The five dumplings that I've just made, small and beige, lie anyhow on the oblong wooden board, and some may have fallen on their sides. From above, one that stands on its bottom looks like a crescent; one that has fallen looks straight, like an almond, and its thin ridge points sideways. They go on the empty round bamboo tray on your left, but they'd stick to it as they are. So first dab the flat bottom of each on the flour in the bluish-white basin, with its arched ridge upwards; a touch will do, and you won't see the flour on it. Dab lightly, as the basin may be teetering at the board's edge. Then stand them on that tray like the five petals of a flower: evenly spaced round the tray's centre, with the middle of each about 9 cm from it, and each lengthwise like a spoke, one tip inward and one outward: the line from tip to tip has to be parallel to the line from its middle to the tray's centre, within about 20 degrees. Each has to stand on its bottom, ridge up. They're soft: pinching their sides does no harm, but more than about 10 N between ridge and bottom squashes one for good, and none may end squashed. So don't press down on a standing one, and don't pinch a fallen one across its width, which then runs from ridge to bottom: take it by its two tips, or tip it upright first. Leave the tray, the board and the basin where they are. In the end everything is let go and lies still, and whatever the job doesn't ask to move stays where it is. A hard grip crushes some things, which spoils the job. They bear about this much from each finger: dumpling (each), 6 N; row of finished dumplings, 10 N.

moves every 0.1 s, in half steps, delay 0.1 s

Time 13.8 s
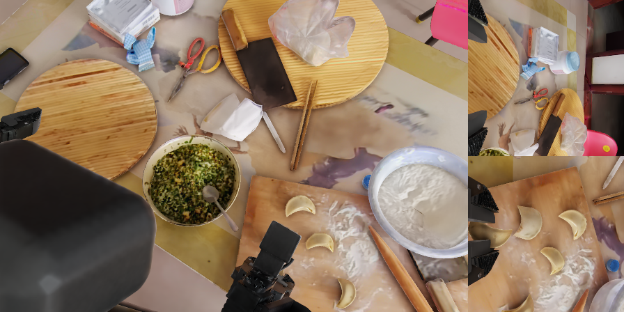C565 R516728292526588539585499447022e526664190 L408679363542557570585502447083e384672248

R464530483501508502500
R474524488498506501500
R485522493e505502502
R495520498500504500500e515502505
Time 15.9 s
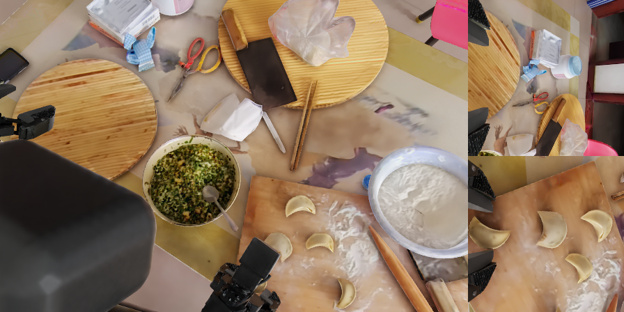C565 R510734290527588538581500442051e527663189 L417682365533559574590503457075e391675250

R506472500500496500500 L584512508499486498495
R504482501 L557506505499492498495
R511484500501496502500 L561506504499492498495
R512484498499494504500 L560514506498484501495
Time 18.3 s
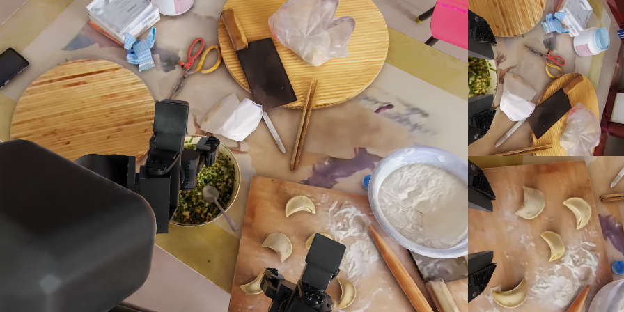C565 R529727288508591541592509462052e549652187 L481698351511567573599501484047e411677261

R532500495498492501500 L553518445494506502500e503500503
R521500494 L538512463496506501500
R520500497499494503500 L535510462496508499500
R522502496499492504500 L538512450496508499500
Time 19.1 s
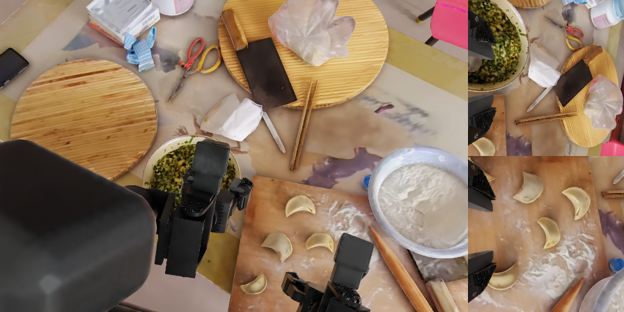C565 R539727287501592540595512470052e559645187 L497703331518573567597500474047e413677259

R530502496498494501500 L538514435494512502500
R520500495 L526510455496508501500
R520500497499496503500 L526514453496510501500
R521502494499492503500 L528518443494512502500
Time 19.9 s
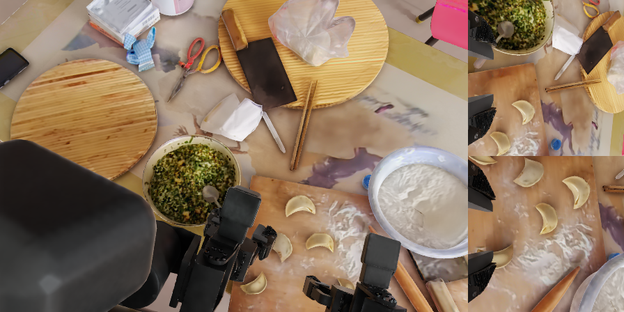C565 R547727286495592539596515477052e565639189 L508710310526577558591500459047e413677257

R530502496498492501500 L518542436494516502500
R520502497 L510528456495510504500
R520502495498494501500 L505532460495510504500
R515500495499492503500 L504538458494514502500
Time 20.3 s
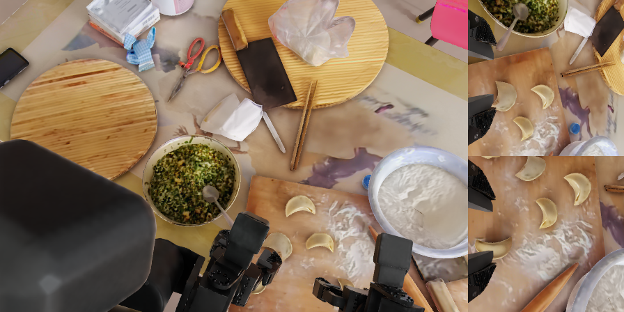C565 R550727285492592538597516481052e567637189 L510715302529579554588500453047e411677256

R520500497498494501500e506496504 L502542457495514504500
R516500496e503498503 L501534468497510503500
R513500500499496503500 L501526472498508501500
R510500499 L498522477
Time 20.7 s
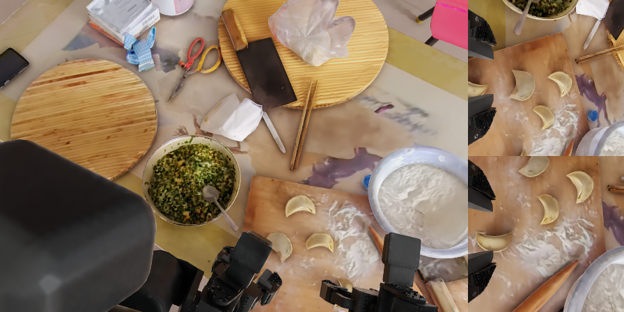C565 R553727285489592537597518485052e569635190 L511722296532581549584500446047e409677256

R510500499 L500518481498504501500
R506500498 L500516483497506503500
R505500496 L500512487
R505502496 L501510491
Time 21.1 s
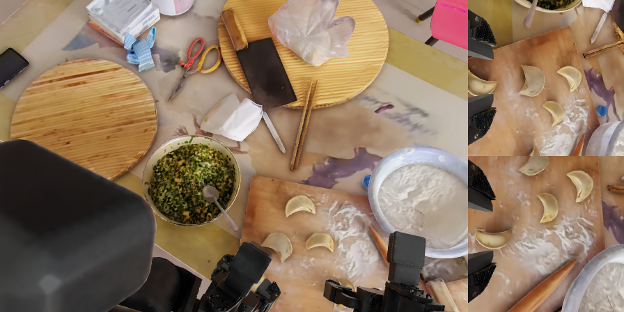C565 R554727285489592537597518485052e570635191 L510725293532582548583500444047e408677256

R506502498500498500500 L503508490499504498500e493502515
R506500498 L500508489e492502518
R506500498 L500508494
R504500499 L500506494499502503500
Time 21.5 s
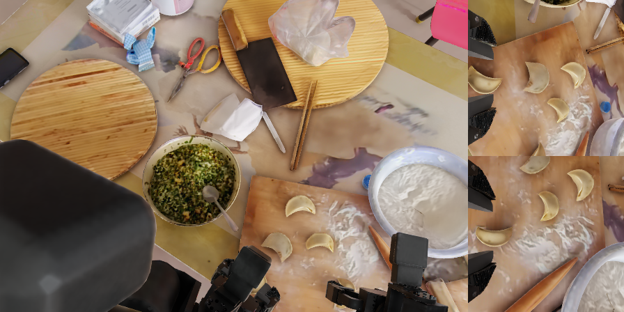C565 R555727285489592536597518486052e570634191 L510727291534582547581500442047e407677257

L501504496
hold
hold
hold
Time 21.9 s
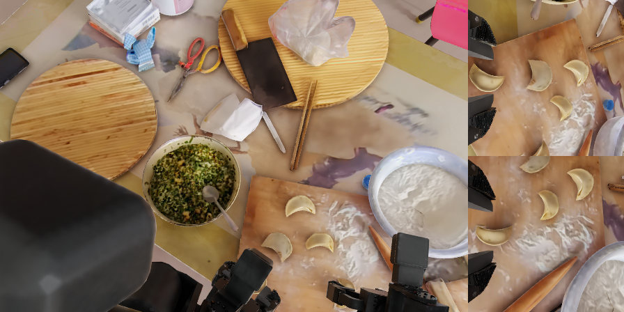C565 R556727285488592536598518486051e570634191 L511728290534582546581500441046e407677259

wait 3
R500518500498496501495 L501520502502506499495
R499534498498494501495 L503534503502510499495
R496534499500496500495 L499536503501510502495
R493524498500496500495 L501522502500506500495
R496518499500498500495 L500518500500504500495
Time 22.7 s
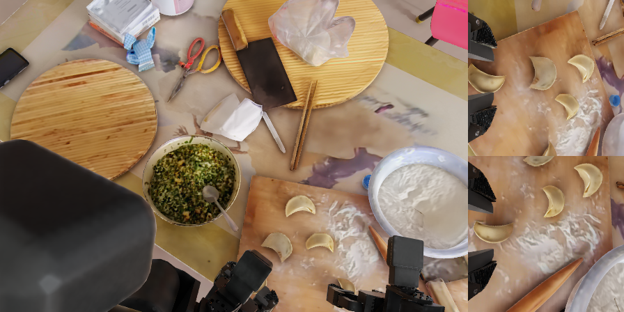C565 R555733284488593535598517489046e571635192 L511733291536582544578500437041e406677261

R499518503500500500495 L499518498500502500495e493500522
R498516501501500502495 L499516498502502499495e494500524
R498512501501500502495 L500514500502502499495
R498512501500500500495 L501512497500502500495
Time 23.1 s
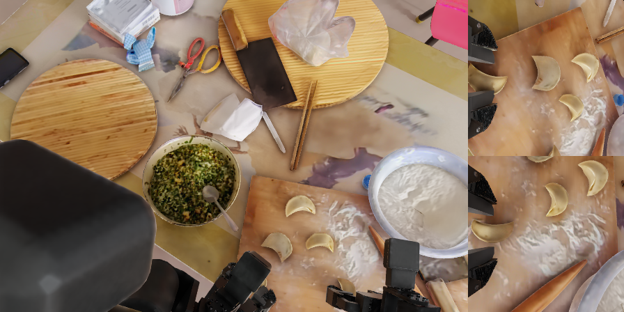C565 R556736284487593535598517490040e571636193 L511736291537582544577500436034e405677264

R496512501500500500495 L499512498500502500495
R496510501500500500495 L501512497500502500495
R498510501501500502495 L500512500500502500495e496500518
R499506503501500502495 L498506501500500500495e498500518
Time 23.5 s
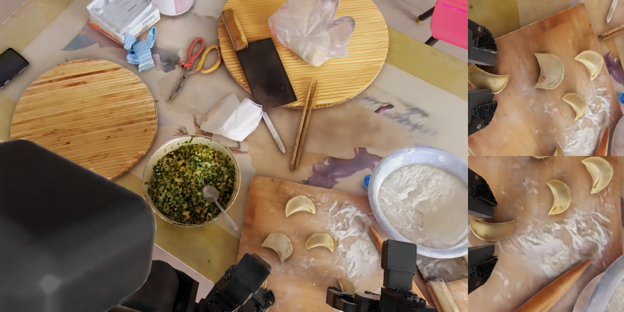C565 R555738284487593535598517490035e571636194 L511738291537582543577499436030e404677265

R498502501500500500495 L498502501502500499495
R499500503500500500495 L499500498500500500495
R498500501500500500495 L499502498500502500495
R498500501500500500495 L499502498500500500495
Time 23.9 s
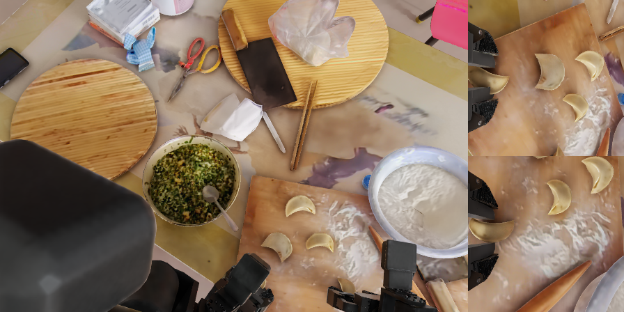C565 R555738284487593535598518490030e571636194 L511738291537582544577500436024e404677267

R500500500500500500495 L499500498500500500495
R500500500500500500495 L499500498500500500495
R500500500500500500495 L499500498500500500495
R500500500500500500495 L499500498500500500495
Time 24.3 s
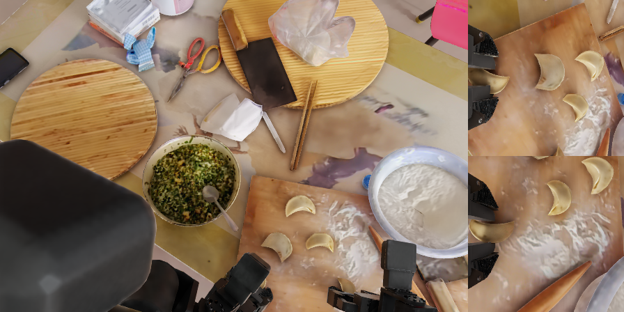C565 R555738284487593535598518490027e571636194 L511738291537582544577500436021e404677267

R500486500500500500508 L499486498500500500495
R500472500 L499472498500500500508
R501446502 L502448499
R501430502 L503430501
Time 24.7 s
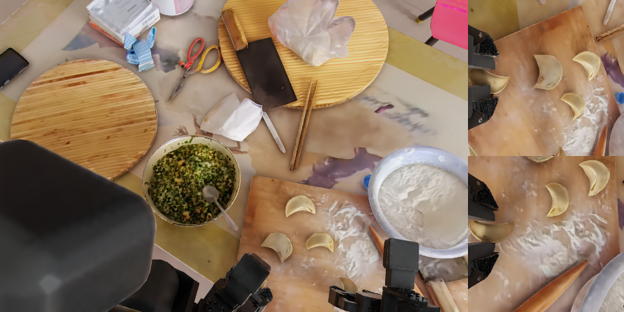C565 R555731284486593535598518490027e571634193 L510731291536582544576501436021e404677266

R502454506 L507452502
R501484504 L505484502
hold
hold
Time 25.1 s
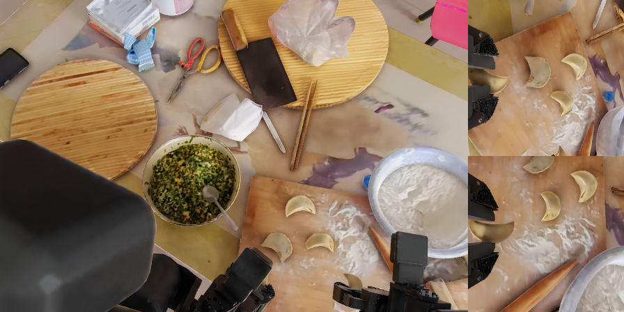C565 R556727285487593535598517490027e572633192 L511727291537582544577500436021e405677266

R496500499
R496500499
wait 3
R513480512499504498500 L491486505
R527460529497506499500 L481470513
R546448545501508496500 L477464519
R550450546500508494500 L475464520
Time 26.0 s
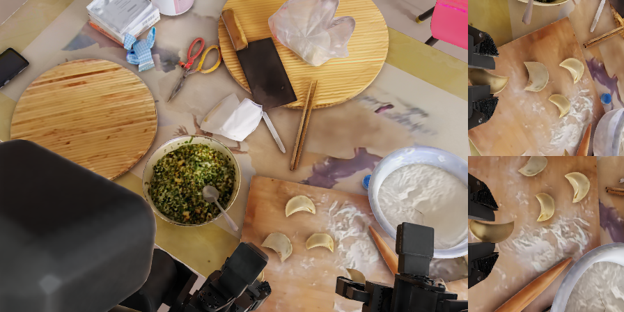C565 R559721289488593534597518486027e574632196 L508722293537582544577500436021e403677267

R547452543500508494500 L475464520
R536468530501506496500 L486478514
R537478533499506498500 L483482517e492500488
R547478543499508496500 L471480521e485500488
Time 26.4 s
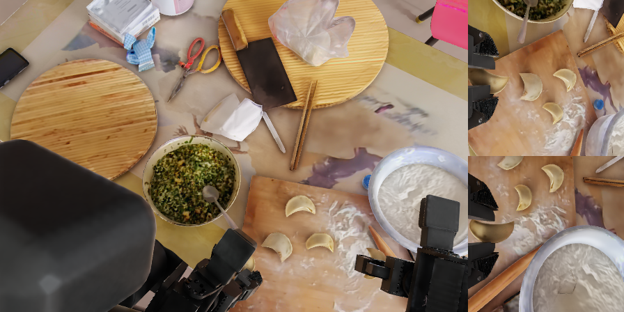C565 R565714295491594534597516482027e579629202 L504717296537582544576500435021e400677268

R559474553500510494500 L466476525500496500500
R535486532499506498500 L476486517
R539496533499506496500 L478492516
R545500543497508499500 L468494522
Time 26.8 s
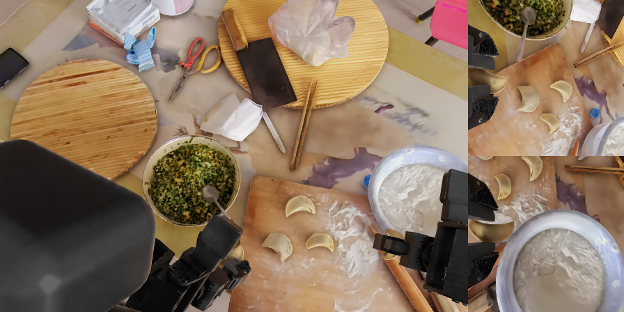C565 R574711303495594533596514477027e585623210 L499714299537582544577500436021e397677267

R557498554499510496500 L460492531
R539500533499506496500e511488536 L475494520e483498493
R539502531499506496500e501522532 L477498519e483498489
R548504545497508499500 L469500522
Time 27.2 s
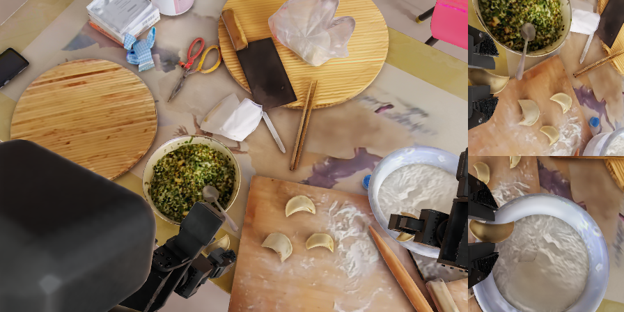C565 R582711311498595532595512472027e588620220 L492713304537582544577500436021e392676268

R559502558499510496500 L460500531
R538498542501508497500 L475500520
R534514535499508498500 L474500518e481496490
R539536537497510497500 L468500522500498500500e474494488
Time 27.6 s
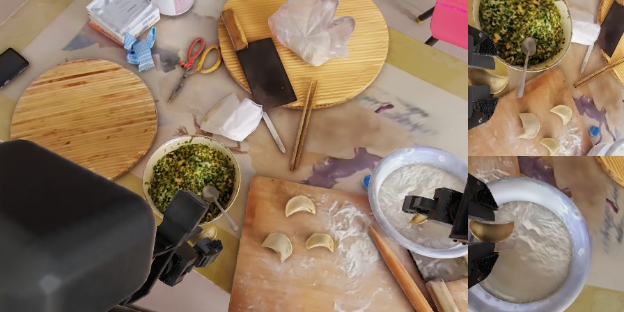C565 R591713320501595531594510467027e586629228 L486712308537582544577500436021e387675268

R541544543497510497500 L456502533
R527524527499506498500 L474500518
R517530517500506500500 L466500525
R521550518499506498500 L453500534
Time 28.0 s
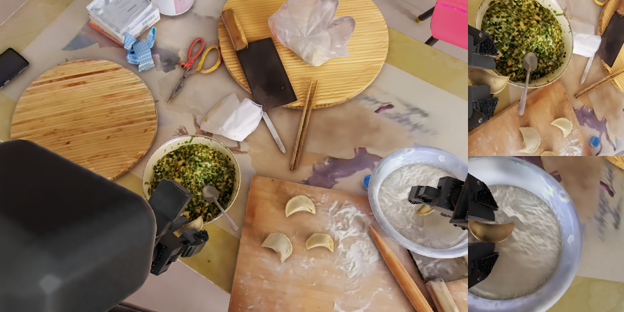C565 R597722326504595529592508461027e583635236 L478713314536582544578500437021e381673268

R512538510 L460500531e471488496
R506522504 L463498528e471488491
R506524504 L453500534499498498500
R500520500 L460500531
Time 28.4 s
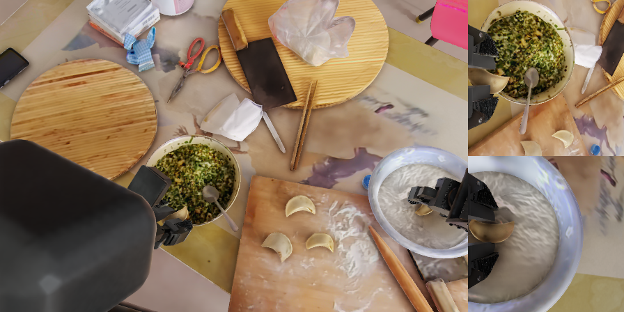C565 R598727327505595529592508461027e582637239 L470713320536582545578500438021e374670269

R499510498 L461500529
R501510497 L454500531
R501510496 L460500531
R501506496 L461500529
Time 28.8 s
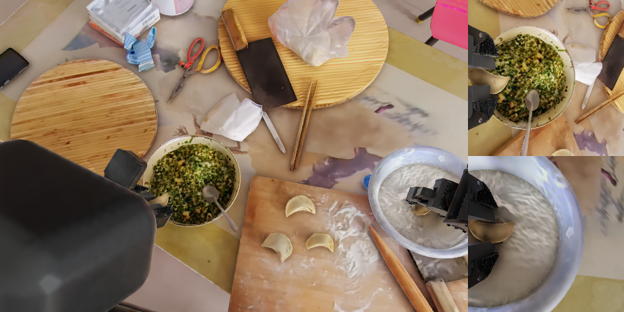C565 R598728327505595530591508460027e582638239 L461713326536582545578500438021e365664271

R501504496 L453500534502498499500
R501504496 L460498531
R501490496 L461500527
R501474496 L453500534
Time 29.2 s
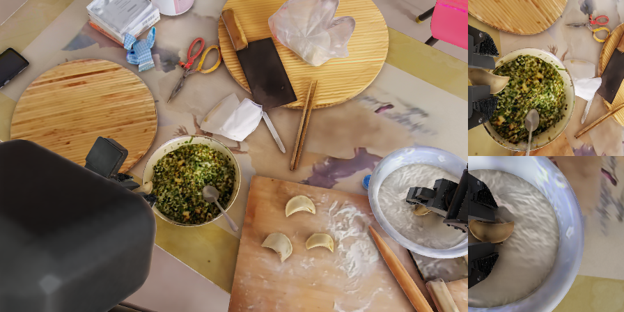C565 R598728327505596529591508460027e582638239 L455713330536581546579500438021e359660272

R502476499 L460500529
R492460501502504499500 L460502529e479480495
R479440495503506501500 L453506534e470472494
R489454500 L456504533
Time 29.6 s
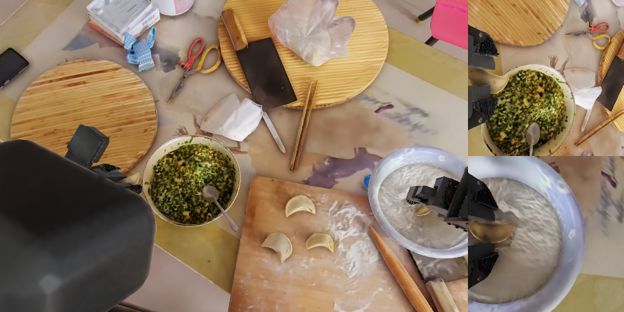C565 R595719325505596529590508458027e583636235 L445713338535581546579501439021e353654273

R478464493502504499500 L464506525
R456460484503508501500 L464508525499498498500
R453454483504506501500 L456510531
R447470476502506499500 L457512528
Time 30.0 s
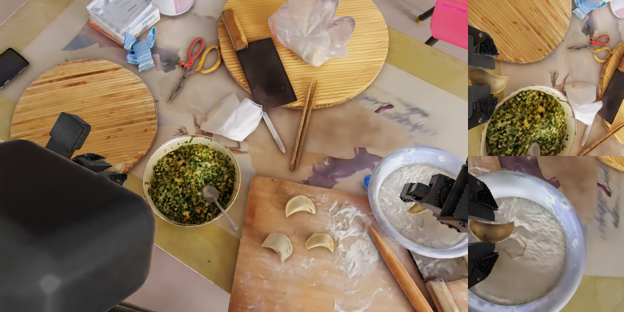C565 R586712322506595530588509453027e583635228 L438714343536581546579500439021e348648273

R438486475502506499500e493508456 L458514530
R433494473503506501500e488514455 L456514531
R433494473505506502500 L456516531
R433494473504506501500 L458516530501498502500e492488496
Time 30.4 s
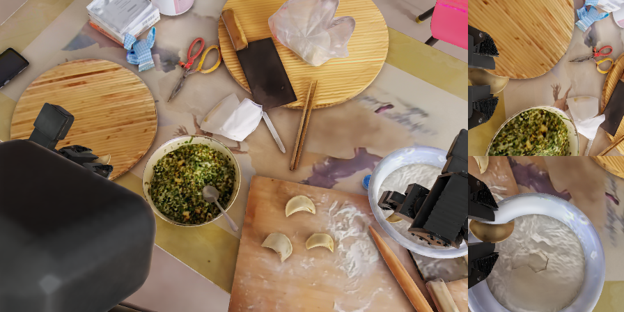C565 R575711317507595531586510450027e582636221 L431717348536581546579500439021e345644273

R431496474503506501500 L458516530e494492496
R431498474503506501500 L460516529
R431502474503506501500 L458516530
R432502476503506501500 L458514530501498502500
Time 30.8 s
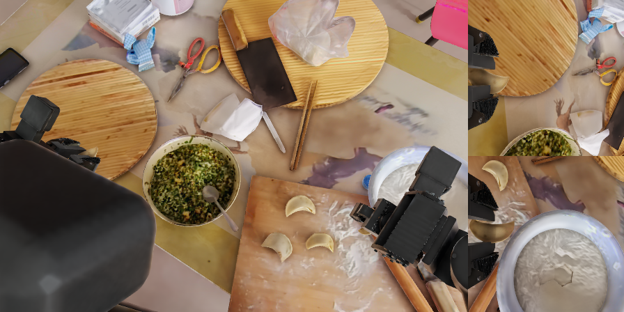C565 R561712311508595531583511445027e578640213 L423720353535581547580500440021e343641272

R434506475503506501500 L458516530
R436512474503506501500 L458516530
R433516473503506503500 L457516528502498499500
R434516475503506503500 L458514530
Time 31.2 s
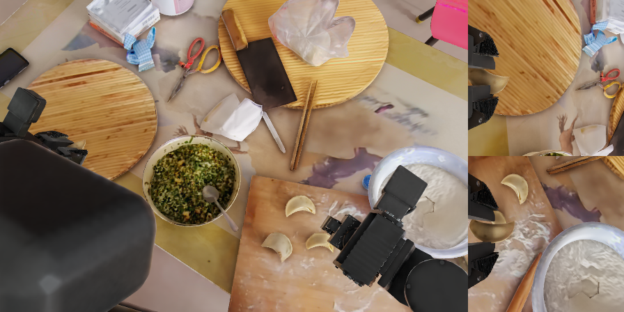C565 R549714305509594533580513441027e572645208 L415723359535581548580501440021e341639273

R433518473503506501500e471522478 L457516528
R433520473503506501500e472520480 L458514530
R430520472501506504500 L458514530501498502500
R432520471501506504500 L458514532e503506503
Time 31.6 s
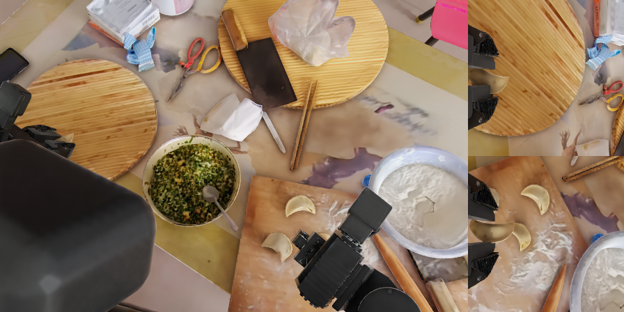C565 R536719300510594534577514438027e565651202 L406726364534581548581501441021e341637274

R435520472501506502500 L460514531
R433522473501506502500 L462516531
R431522474503506501500 L462518531
R432522471501506504500 L463522528500498500500
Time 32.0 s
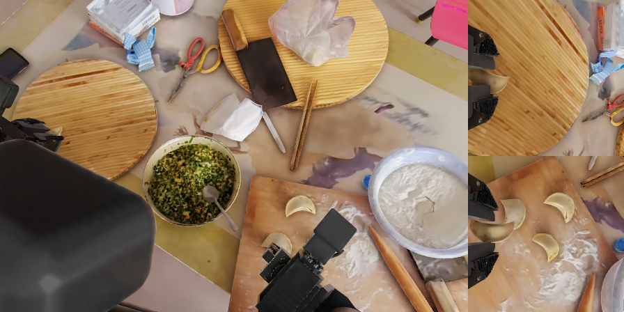C565 R523723295512593535574515434027e555656197 L399729370534581548581501441021e342638275

R442530474501506504500 L472528523
R455534482501506502500 L483532517
R464534483501506502500 L489530510
R473528490 L490524508
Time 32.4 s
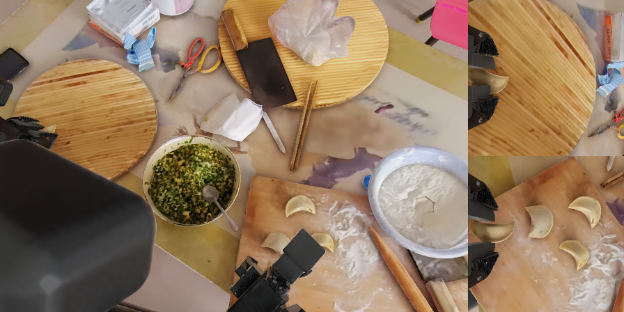C565 R513729290512593535571517431027e546659193 L394735373533581548582501442021e343640277

R480522490501504502500 L494518506
R490518497e473506490 L498516505
R497518499e478506493 L501514504
R504516501 L503510501
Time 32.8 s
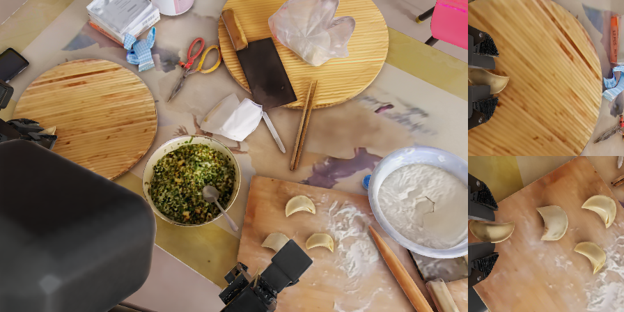C565 R510734289512593535570518430027e541660191 L393739374533581548582501442021e344642277

R505514502 L503508501
R503512503 L501508502
R503510503 L501508502
R504508505502502499500 L503508501
